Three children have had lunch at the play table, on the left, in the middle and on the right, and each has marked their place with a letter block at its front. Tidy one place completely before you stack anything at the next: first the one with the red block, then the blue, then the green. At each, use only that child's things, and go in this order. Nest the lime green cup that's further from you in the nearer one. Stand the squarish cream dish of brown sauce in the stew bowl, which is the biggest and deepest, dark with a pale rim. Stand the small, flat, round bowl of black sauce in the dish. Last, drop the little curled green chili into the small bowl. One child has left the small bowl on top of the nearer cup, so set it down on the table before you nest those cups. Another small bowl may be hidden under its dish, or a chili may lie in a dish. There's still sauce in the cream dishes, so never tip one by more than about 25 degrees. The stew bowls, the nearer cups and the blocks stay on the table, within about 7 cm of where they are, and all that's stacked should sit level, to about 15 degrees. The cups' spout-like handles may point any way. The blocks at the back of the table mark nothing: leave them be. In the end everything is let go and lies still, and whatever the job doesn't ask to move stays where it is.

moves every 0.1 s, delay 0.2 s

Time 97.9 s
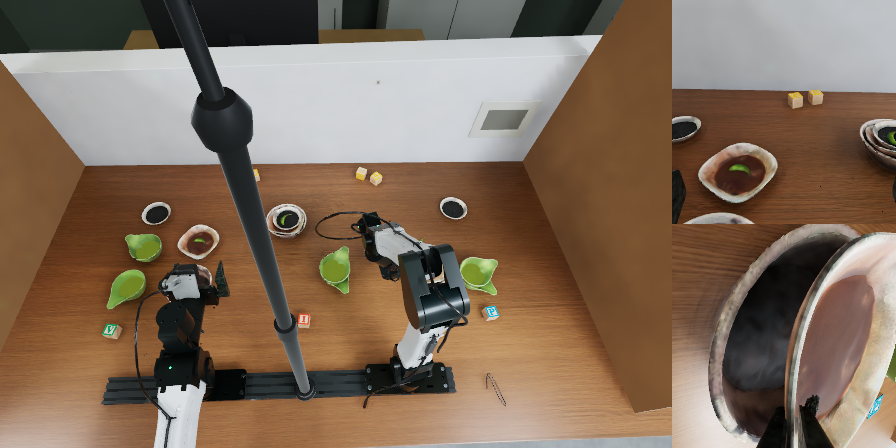C556 R560724363562578513576437516005 L420697352493508599600494507101

R503515497499501494496
R503513496498501495496
R503510496498501496496
R503507497498501497496
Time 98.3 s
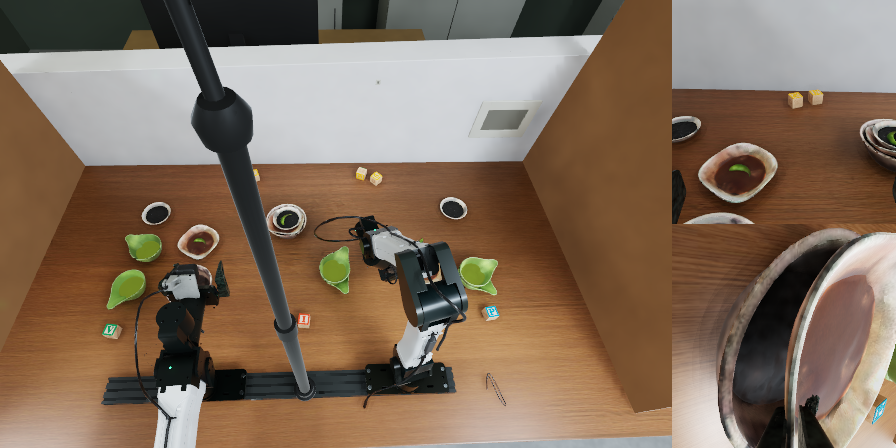C556 R560727363564575516574434514005 L420697352493508599600494507101

R503506497498500498496
R503506497497500498496
R502506497497500498496
R502505498497500498496
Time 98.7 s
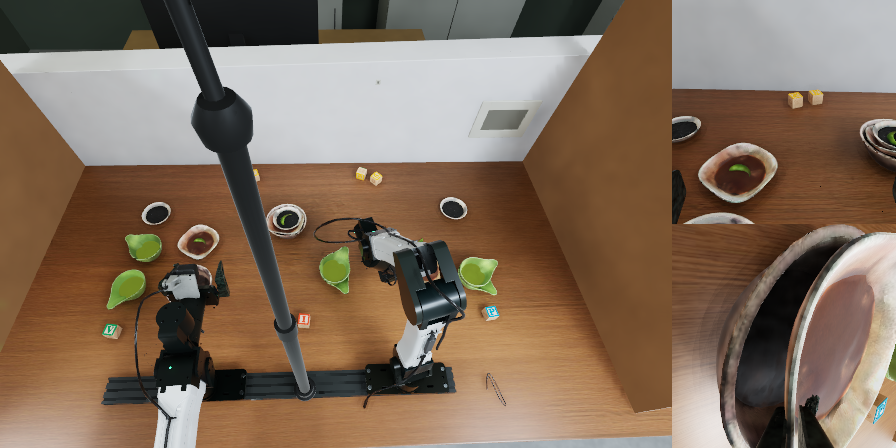C556 R560727363565574516573433513005 L420697352493508599600494507101

R502503498
R501501499
hold
hold
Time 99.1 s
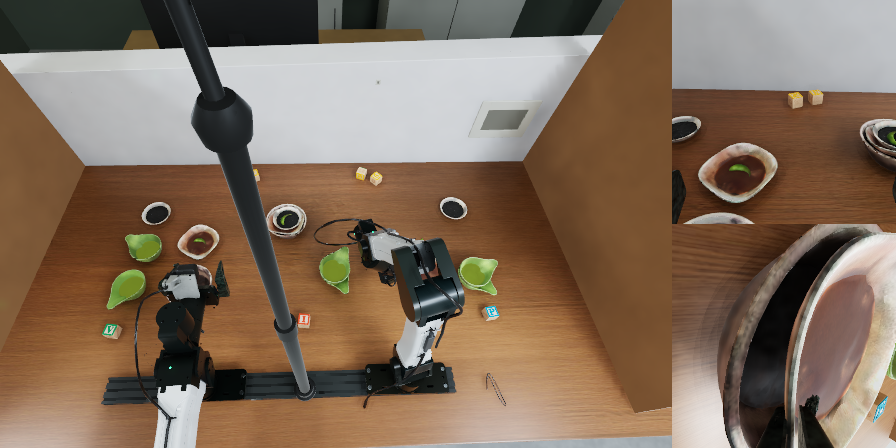C556 R561728362566574514572433514005 L420697352493508599600494507101

R500501500500500500514
R500501500500500500510
R500500500500500500506
hold
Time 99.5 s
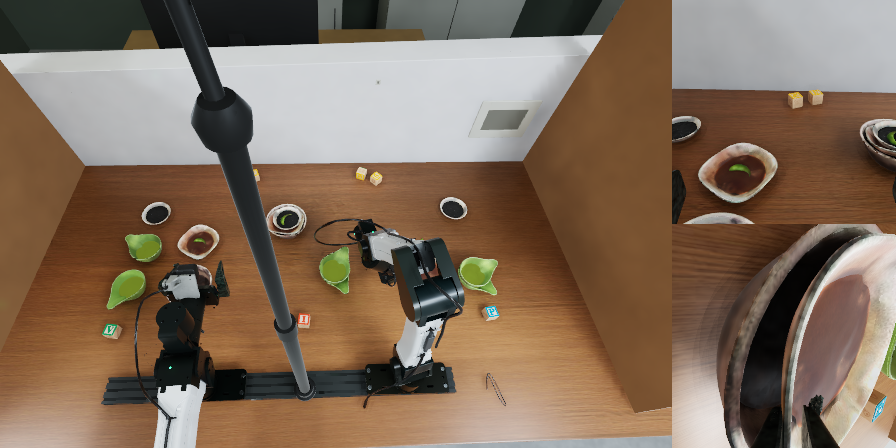C556 R561728362566573514572432514011 L420697352493508599600494507101

hold
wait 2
R489487506505500502500
R479474513510499504500
R478470511509500504514
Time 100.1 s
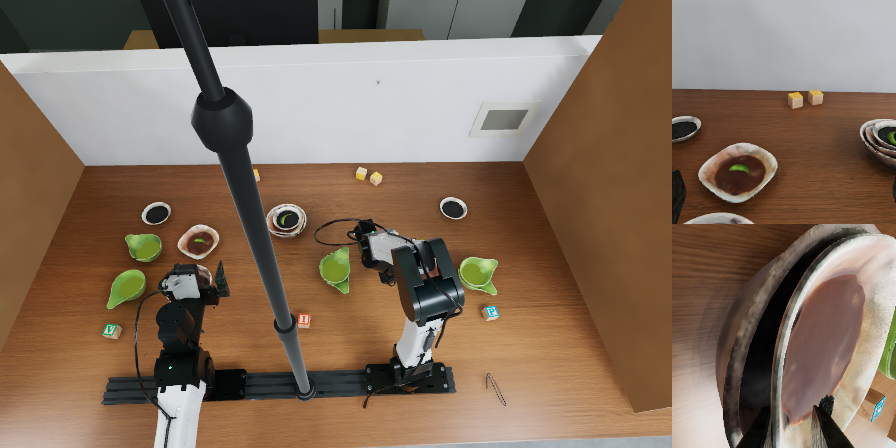C556 R561728362566573514572432514014 L420697352493508599600494507101

R481468508508502504514
R494464510509505507507
R504459517511507510500
R513466529513507513540
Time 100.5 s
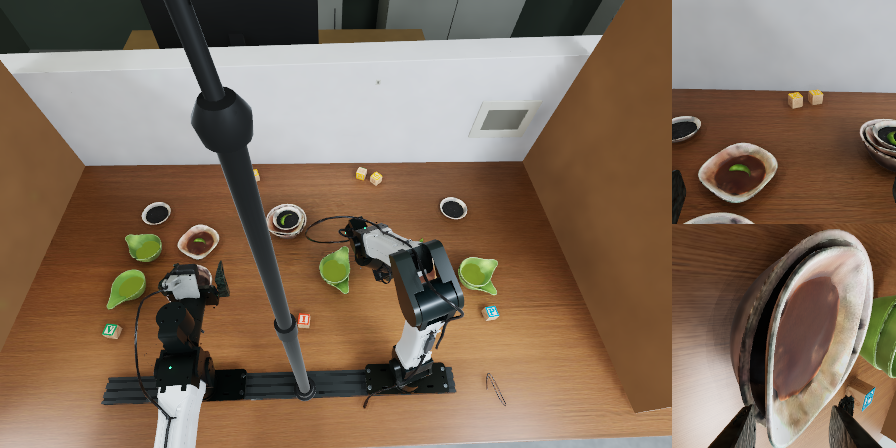C556 R556723362566573516572432515027 L420697352493508599600494507101

R519477536513507514540
R521489537510504514540
R511492526506501511534
R511494527505500511522
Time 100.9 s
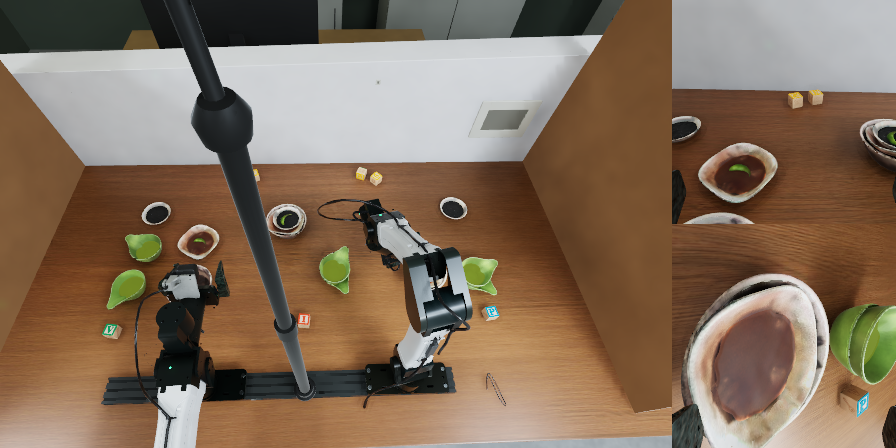C556 R562715369562576519578437499072 L420697352493508599600494507101

R514497533506501511506
R520497540508503513500
R512497529505501510500
R511497530505500511500
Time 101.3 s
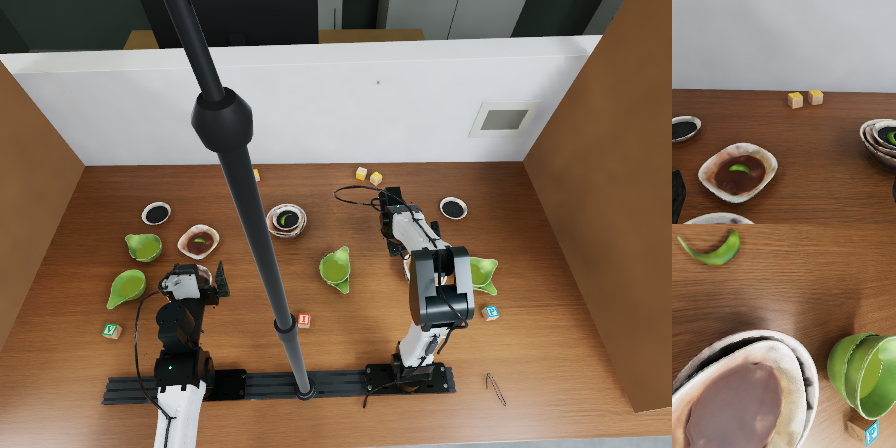C556 R569714377557580521582444491100 L420697352493508599600494507101

R514496535507501512500
R520496542510502513500
R513496531508501510500
R512496531507500511500
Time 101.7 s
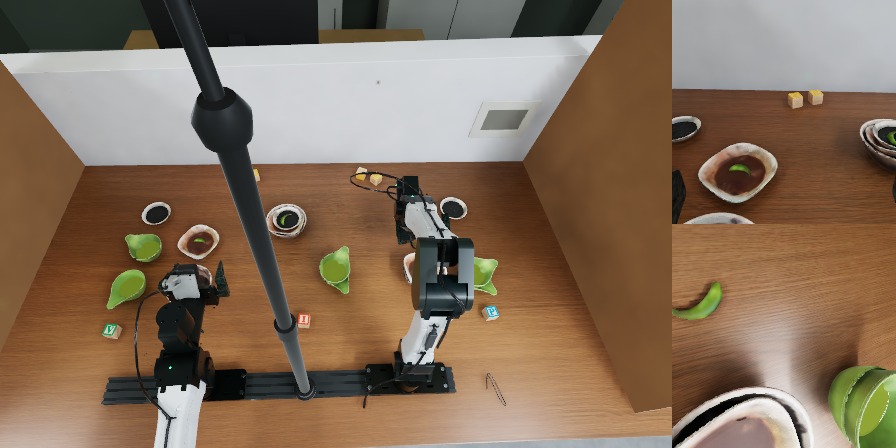C556 R576715386551583522586451484100 L420697352493508599600494507101

R515495536508501512500
R521494543510503513500
R514495531508501510500
R512494532509501510500
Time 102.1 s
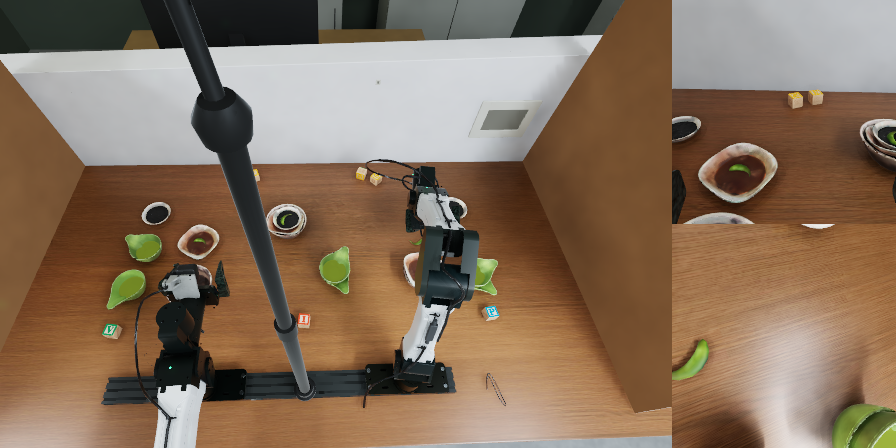C556 R583716394546585525588459477100 L420697352493508599600494507101

R515494537510501511500
R521493544512503513500
R515495531509502511500
R514494531509502511500
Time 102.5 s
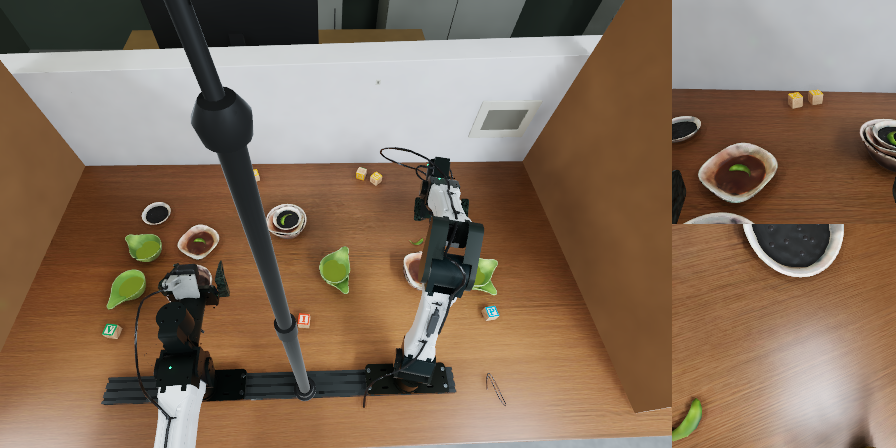C556 R589716403541587528590467471100 L420697352493508599600494507101

R516493535510502512500
R520493542512503513500
R515496528509503511500
R513503527509503512500
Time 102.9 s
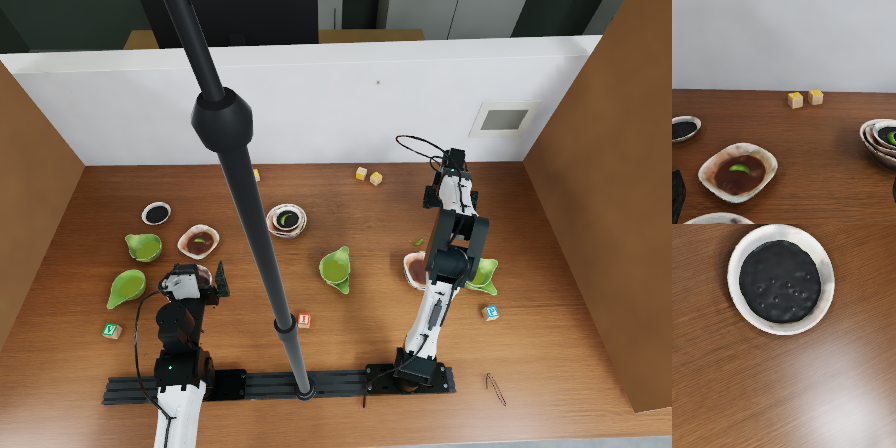C556 R596716413536587533590476465100 L420697352493508599600494507101

R513508530510503513500
R515511534511504513500
R512508525509503512500
R508507520508502510500
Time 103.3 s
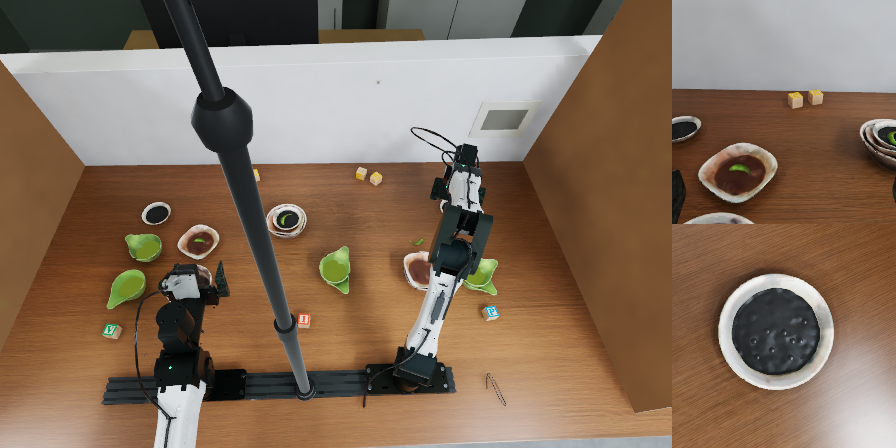C556 R602720420531588537590486459100 L420697352493508599600494507101

R504505519509501508500
R502506518508501507500
R502507514507500507500
R503505512506500506500
